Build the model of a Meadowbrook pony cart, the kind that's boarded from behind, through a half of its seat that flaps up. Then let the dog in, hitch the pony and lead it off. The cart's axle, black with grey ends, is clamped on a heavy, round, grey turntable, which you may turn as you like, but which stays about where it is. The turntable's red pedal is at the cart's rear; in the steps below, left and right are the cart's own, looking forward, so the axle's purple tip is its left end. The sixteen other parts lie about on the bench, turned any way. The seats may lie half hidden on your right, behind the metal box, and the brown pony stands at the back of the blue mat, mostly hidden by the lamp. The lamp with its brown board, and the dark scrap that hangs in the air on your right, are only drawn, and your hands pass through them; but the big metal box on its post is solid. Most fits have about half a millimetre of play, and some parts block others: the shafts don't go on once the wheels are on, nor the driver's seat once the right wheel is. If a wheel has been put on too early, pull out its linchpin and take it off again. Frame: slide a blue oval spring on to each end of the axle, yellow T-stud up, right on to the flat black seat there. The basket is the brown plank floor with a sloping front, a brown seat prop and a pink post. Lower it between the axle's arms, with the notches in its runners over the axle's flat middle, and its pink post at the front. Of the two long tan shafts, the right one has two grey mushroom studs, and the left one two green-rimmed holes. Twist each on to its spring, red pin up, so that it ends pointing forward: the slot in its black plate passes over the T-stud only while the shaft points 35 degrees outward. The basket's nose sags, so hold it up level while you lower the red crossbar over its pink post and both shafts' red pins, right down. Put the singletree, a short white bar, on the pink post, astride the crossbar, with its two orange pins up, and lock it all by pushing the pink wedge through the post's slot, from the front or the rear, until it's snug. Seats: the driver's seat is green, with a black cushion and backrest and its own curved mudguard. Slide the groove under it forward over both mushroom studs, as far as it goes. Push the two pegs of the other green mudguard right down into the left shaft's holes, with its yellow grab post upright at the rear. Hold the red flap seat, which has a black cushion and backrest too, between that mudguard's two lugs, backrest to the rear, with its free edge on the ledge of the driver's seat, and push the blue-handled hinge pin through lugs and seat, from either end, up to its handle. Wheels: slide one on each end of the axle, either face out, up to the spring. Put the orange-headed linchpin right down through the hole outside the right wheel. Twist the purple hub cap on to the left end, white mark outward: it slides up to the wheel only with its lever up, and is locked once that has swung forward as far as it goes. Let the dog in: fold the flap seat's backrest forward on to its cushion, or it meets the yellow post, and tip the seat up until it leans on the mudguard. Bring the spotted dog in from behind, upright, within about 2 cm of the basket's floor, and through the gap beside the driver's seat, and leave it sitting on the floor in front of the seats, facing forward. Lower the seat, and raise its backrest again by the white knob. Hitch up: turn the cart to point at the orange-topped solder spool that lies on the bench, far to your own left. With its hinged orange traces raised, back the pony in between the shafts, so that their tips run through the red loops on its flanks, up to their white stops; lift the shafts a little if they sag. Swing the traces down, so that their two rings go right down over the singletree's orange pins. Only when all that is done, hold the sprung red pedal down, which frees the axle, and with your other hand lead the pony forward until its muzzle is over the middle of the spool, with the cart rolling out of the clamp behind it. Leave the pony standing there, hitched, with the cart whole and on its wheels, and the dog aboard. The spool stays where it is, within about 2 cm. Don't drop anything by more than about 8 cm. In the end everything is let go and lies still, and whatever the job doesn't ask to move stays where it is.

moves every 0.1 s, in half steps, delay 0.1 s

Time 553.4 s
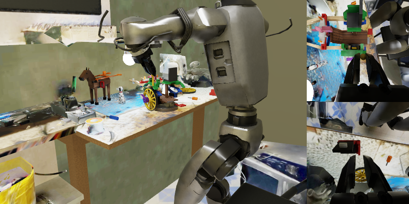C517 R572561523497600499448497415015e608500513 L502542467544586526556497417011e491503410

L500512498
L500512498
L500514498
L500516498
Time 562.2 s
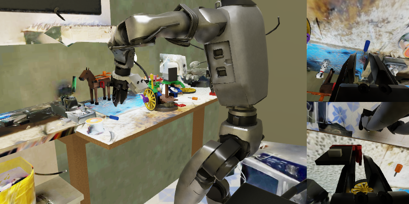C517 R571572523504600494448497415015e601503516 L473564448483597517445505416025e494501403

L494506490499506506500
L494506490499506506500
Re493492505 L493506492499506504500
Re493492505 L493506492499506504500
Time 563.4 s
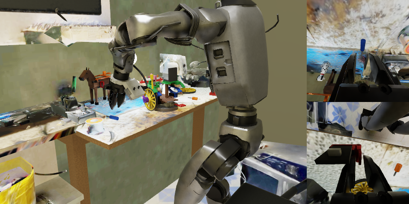C517 R571571523504600494448497415015e600502517 L470566446478596520438502422025e495501402

L501502494
L501502494
L501504494
L501504494
L501502494
L501502494
L501504494
L501504494
L501502494
L501502494
R500500500500500498485 L501504494
R500500500500500498485 L501504494
R500500500498500500495 L501502494
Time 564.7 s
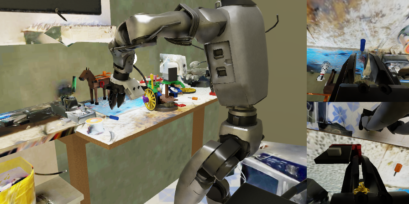C517 R570571523504600494448497414005e600502517 L470566446478596520438502422025e495501402

L501502494
L501502494
L501504494
L501504494
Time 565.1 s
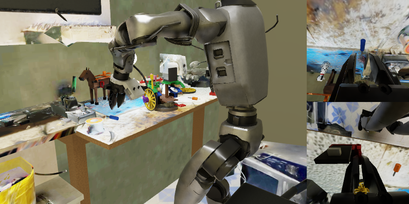C517 R571571523504600493448496415005e600502517 L470566446478596519438502422025e495501402

L501502496
L501502496
L501502496
L501502496
L501502496
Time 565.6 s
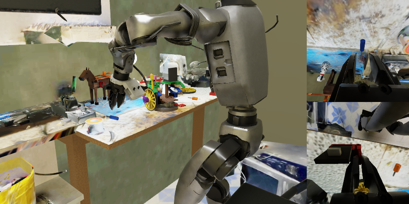C517 R571571523504600493448496415005e600502517 L470566446478596519438501422025e495501402

L501502496
L501502496
L501502496
L501502496
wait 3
R500492500 L498508500
R502484500 L498514502
R502478500 L495518503500502502500
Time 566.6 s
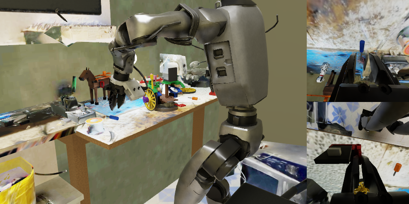C517 R571571523504600493448497415005e600502517 L471567446478596519437501422025e495501402

R500476498 L493516503
R498478498 L493514503
R498480498 L495514503
R498482498 L495512503
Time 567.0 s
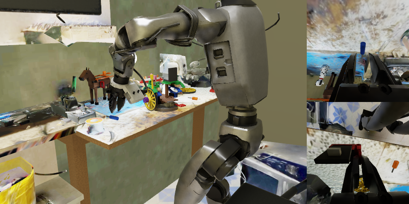C517 R571568524504600494448497415005e600499517 L470569446478596519436501423025e495503402

R500484498 L496512501
R500488498 L496512501
R500492498 L498512502
R500496498 L497510503
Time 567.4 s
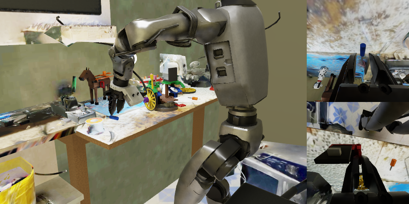C517 R571566523504600493448497415005e601498517 L470571447478596519436501423025e494504403

L498510502
L498510502
L498508502
L498506502
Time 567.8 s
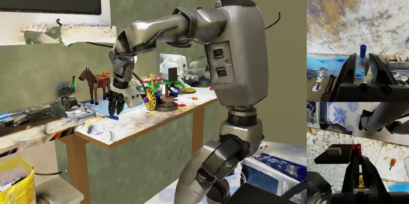C517 R571565524504600494448497415005e601498517 L469573447478596519437500423025e494505404

L498506502
L498508502
L498510502
L498510502
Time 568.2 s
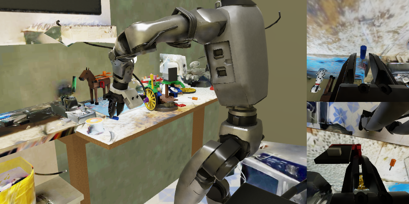C517 R571565523505600493448497415005e601498517 L469573447478596519437501423025e494506404

L498510502
L498508502
Re496490501 L498508502
Re496490501 L498506502
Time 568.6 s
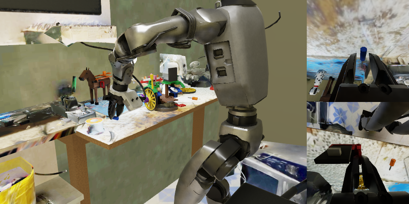C517 R571565524504600494448497415005e601497517 L469575447478596519437501423025e494506405

L500504502
R504506493
R501502496
hold
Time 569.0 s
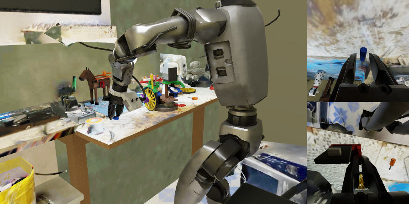C517 R571565524504600494448497415005e600496517 L469575447477596519437500423025e494507405

hold
L500502500500500500474
L500502500500500500474
L498500500500500500487
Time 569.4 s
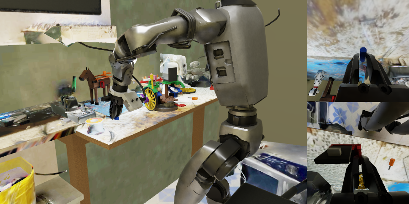C517 R571565523504600493448496415005e600496517 L469575447478596519437501423012e494507405

L500500500500500500489
L500502500500500500489
L500500500500500500489
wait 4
R494490499500500502496 L500494498
R487480495499500506495 L502488498
R483474492496500507495 L502482500
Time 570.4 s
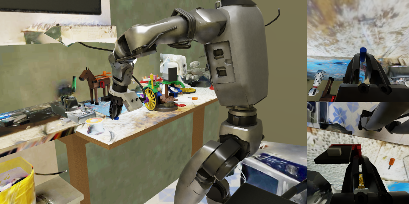C517 R570564523504600493448496415005e600496517 L468575447477596519437500422012e494507405

R482472490496502509495 L503478505
R480470489496502509495 L500474508
R480470489496502509495 L501474506504500499490
R478470489496500511495 L501474506
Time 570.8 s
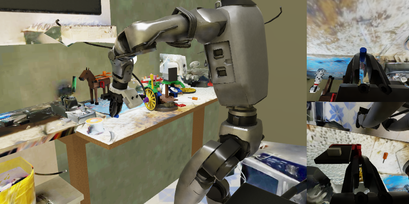C517 R567559522498600491447492416005e601493517 L469572446478596518437500422012e494505404

R486478491496500507495 L501480506
R488478489499500506495 L507482508507502497490
R486476487496500507495 L513484507510502494490
R486470487498500508495 L517482506511502494490
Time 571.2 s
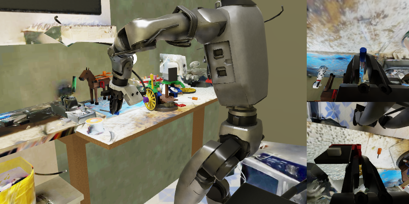C517 R565555520495599490447489416005e602491516 L469570446479596520437502422012e494503403

R484468488498500508495 L523486507512504492490
R483468486498500508495 L523484509512504492490
R485470486496500507495 L521484509512504490490
R485470484496500507495 L521484507510502490490
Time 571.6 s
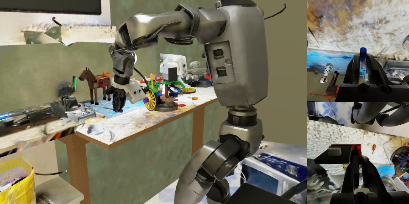C517 R563550518490599489447486416005e603488515 L473568446484595526436510424012e495501401

R488478489 L515488505508502493490
R490476488 L515490505508502493490
R491474486499498504495 L515492505510502492490
R491470484 L515490505510502492490
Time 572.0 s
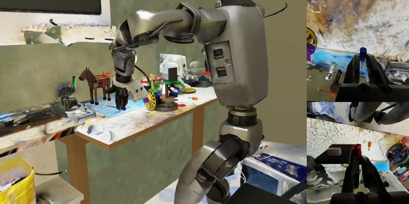C517 R561545517487599489448484416005e603486515 L476566446489595529435515425012e496499399

R492472482497498503496 L515490507510502492490
R489470483497498505496 L515490507510502492490
R492470482 L515490505510502490490
R492470482497498503496 L515490505512502490490
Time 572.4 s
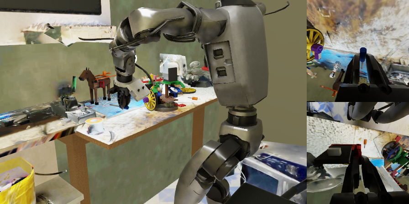C517 R560541515486598489449483416005e603484514 L478565447493594533436521427012e497498398

R493478484 L511492504510502494490
R495480487 L509494504508502493490
R488478487 L507492506508504493490
R487472483497500503496 L508494502508502491490
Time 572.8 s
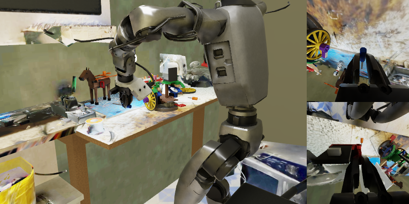C517 R558536513484598490450483415005e604482513 L481564448500592539436530429012e497497398

R488474481 L506494501510502494490
R487472483 L504494501510502494490
R485472484 L504492501510502494490
R485472483 L506494501508502491490
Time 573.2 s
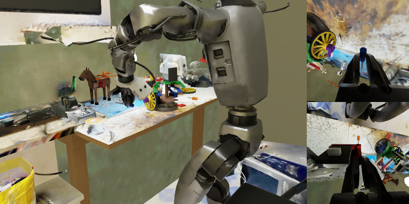C517 R556530510483598490450482415005e603482513 L482563448504590544436536432012e498497397

R489482485 L504496499506500493490
R485484484494502499496 L504496499506500493490
R481486484495504497495 L504496499508502493490
R476482480497506495496 L505496497508502491490
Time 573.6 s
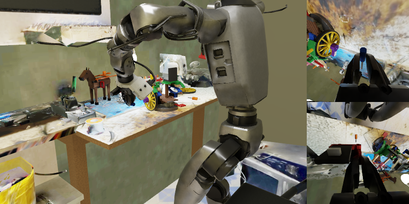C517 R553527508484598489450482415005e601482515 L484563449509587548437542435012e498496397

R476482480497506495495 L503498497508500491490
R476482480497506493496 L505498497508500491490
R477482483495506493496 L505496497508502491490
R477482483497508493496 L505496497508502491490
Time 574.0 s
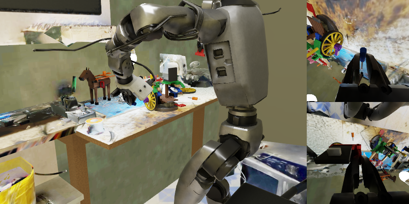C517 R549524506486598490447484417005e598482516 L484562448513585551439548437012e498497397

R484488488497506495495 L501498496505500495490
R483490486e481484502 L503498497505500495490
R479492483500502500495e479482502 L504498499506500493490
R474494478502504498496 L505496497508502491490
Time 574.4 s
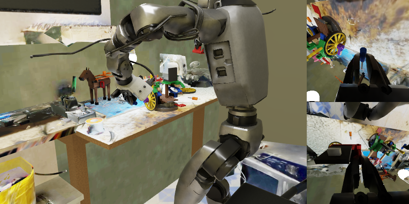C517 R546521504487599491445485418005e594481518 L485562448517582555440553440012e498497397

R476500477 L505496497508502491490
R472492480504504499495 L507498497508502491490
R473490482 L506498499506502491490
R471488482504502501495 L507498497506502489490
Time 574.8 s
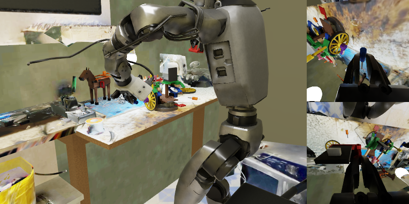C517 R542520500488599493443487419005e589479518 L486561448521578558442558443012e498497397

R479492485e480478496 L505498497506500493490
R476494487e481474494 L504496499508500493490
R476500487500504500496 L508496500508502493490
R470504485 L508496500508502491490
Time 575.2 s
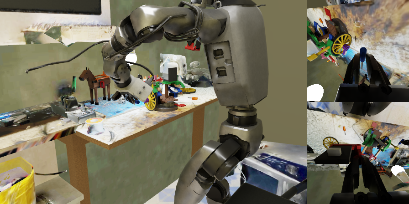C517 R538518498487599496443489418005e585476518 L487560448526575561444563446012e498498397

R466498487499504504495 L509498498508502491490
R464494488501504506495 L509496498508502491490
R464492488503504507495 L509496498508502491490
R462492488503504505496e468478489 L511496498508502491490
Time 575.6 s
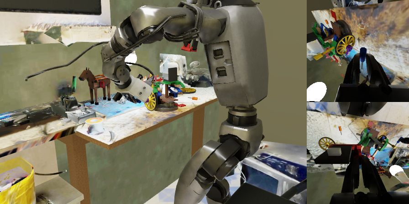C517 R533518495487599495442488420005e580475517 L489559448531570564447569451012e498498397

R469494491e478476489 L507498497506500493490
R471500494 L509496498506500493490
R471508494498506500496 L509496498508500493490
R463506490500506502495 L513496499508502491490
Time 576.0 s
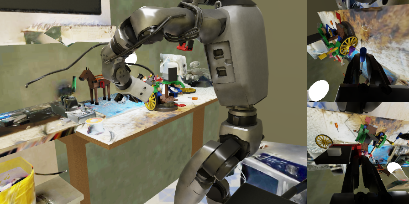C517 R529518493486599497441489420005e576472516 L491559448534566567449572454012e498498397

R461502490500508502495 L513494499508502491490
R459502489500506502495 L511494496508502491490
R459500489500506502495e466486485 L513494497508502490490
R461500492499506504495e469484483 L511494496508500491490
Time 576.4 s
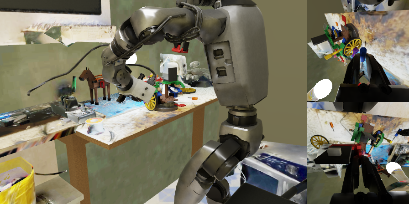C517 R523519491487599496438489422005e569472515 L493557448539560570452578459012e498499397

R470500496 L509496496506500493490
R475508493498506500496 L509496496506500493490
R472508488498506500495 L511494496508502493490
R466512485498508498495 L515494495508502491490
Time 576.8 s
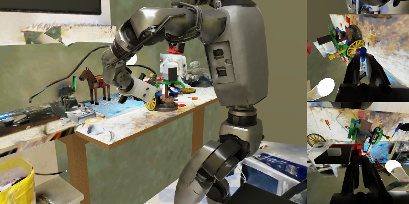C517 R519520490487599497436489424005e566471513 L495557448541556572455581462012e498499396

R464512486497510497495 L515494495508502491490
R464512486497510497495 L515494497508502491490
R466510489496510499495 L515494495508500491490
R466510489498508500495 L517494496508500490490
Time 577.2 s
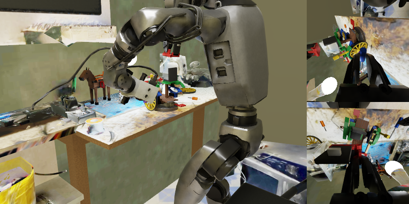C517 R514524487491599496432491427005e559472511 L497556447544550574459585467012e499499396

R473506490498506500495 L513494497506500493490
R476510489498506500495 L513492499506502493490
R478514489498508498495e476498480 L517492498506502491490
R475520484499508496495e470500477 L519494496508502490490
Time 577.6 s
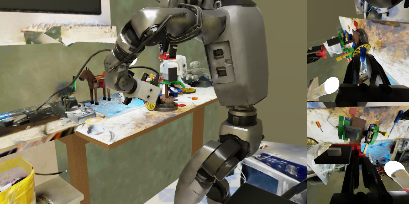C517 R511526485493600495429492430005e555474508 L499554447547546576462588471012e499499396

R475518484499510496495 L521494496508502490490
R473518484498510498495 L521494498508502490490
R472518486498510498495 L523492499508502490490
R474518486498510498495 L521492498508502490490
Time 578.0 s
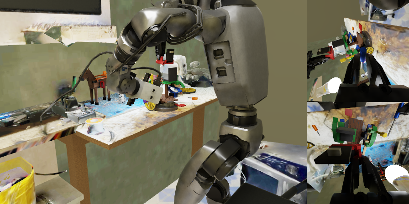C517 R508530483496600496426494433005e550475505 L502553447550540577466590475012e499500395

R478512489498508500495 L517494498506502491490
R482510490500506500495 L515494497506502493490
R482510490500506500495 L517496496506502493490
R484512488500506498495 L519496496506502493490
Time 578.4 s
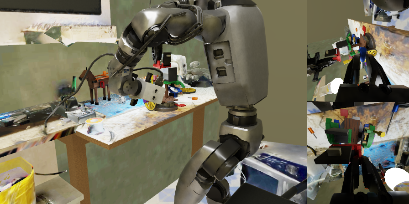C517 R505534481499600495423496436005e547477503 L504552447552534578469593479012e499500395

R484510490500506498495 L515496495506502493490
R486508491500506498495 L515494497504502493490
R485508493 L513496497503502495490
R487508493500504500495 L513496497503500495490
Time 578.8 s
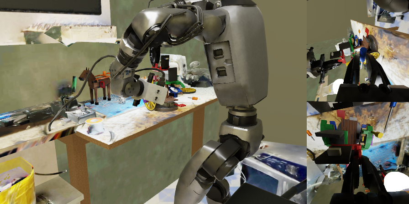C517 R503536479501600495421497439005e544479501 L506551447554531578472594483012e499500395

R487506493500504500495 L513498495
R489504494 L511496496501500494490
R489504494500504500495 L509496498503500495490
R491504496 L509496498503500495490
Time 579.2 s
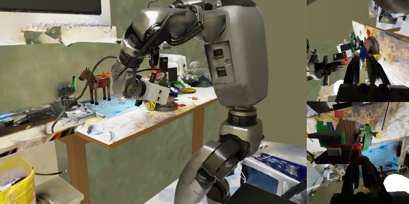C517 R502537479501600495420498440005e543481500 L508551446555529579473595484012e500500395

R491504494 L509498498
R491502496500502500495e493496486 L509498496
R491502494e491496484 L509498496501500494490
R489502494500502500495 L507498495
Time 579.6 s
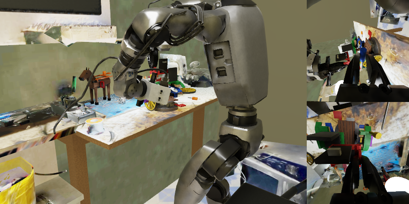C517 R502539478503600495419500442005e542481498 L508550446555527579474595486012e500500395

R489502494 L507498497
R489500494500502502495 L507498495501500496490
R491502496 L509498496
R491502494500502500496 L509498496501500494490
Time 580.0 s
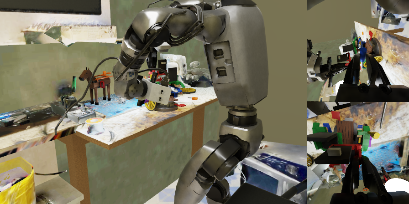C517 R501539478503600495418500443005e541482497 L509550446556526579475596487012e500500394

R491504494 L509498496
R491502494 L509498496501500494490
R493500496 L507500495
R494498499 L505500497
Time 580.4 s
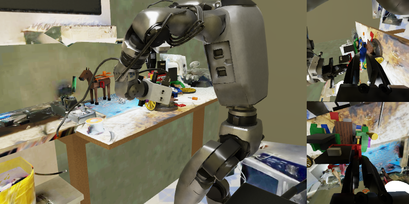C517 R500540477504600495418500443005e540483496 L510550446556524579476596488012e500500394

R494498499 L505500497
R496498499 L505500497
R494496499 L503500497
R496496499 L503502497
R496496499 L503502497
R497498497 L503500497
R497498497 L505500497
R497496497 L503500497
R494496499 L503502497
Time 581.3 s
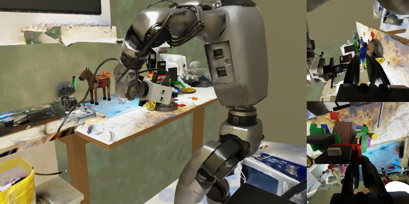C517 R500541477504600495418501443005e540483496 L510549446557523579477597488012e500500394

R494496499 L503502497
R494496499 L503502497
R494496499 L503502497
R494496499 L503502497
R494496499 L503500497
R494496499
R494496499
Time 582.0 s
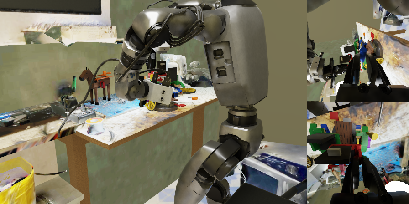C517 R500541477504600495418500443005e540483496 L510550446557523579477597488012e500500394

R497498497
R497498497
R497498497
R495500495498500498495
R496502491497500495495
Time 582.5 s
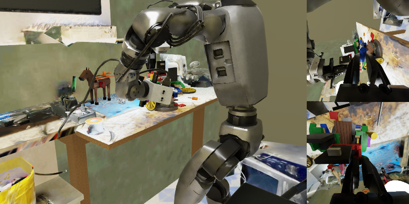C517 R500541477504600495417501444005e540483495 L510550446557523579477597488012e500500394

R494504489495498493496
R494500490495498495495
R496500491
R500498492
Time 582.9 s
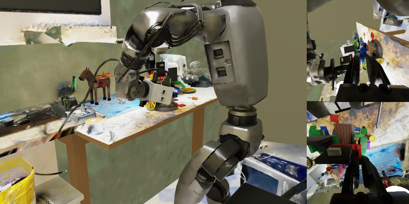C517 R500542476508599493418503443005e539485494 L511550446557523579477597488012e500500394

R504502489
R502502490
R502502492
R501502494e501484496
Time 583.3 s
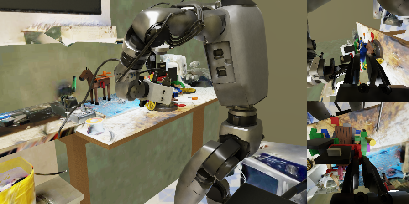C517 R501542474509599492418503443005e539485494 L511550446557523579477597488012e500500394

R505502495e501484496
R505502497
R503504497
hold
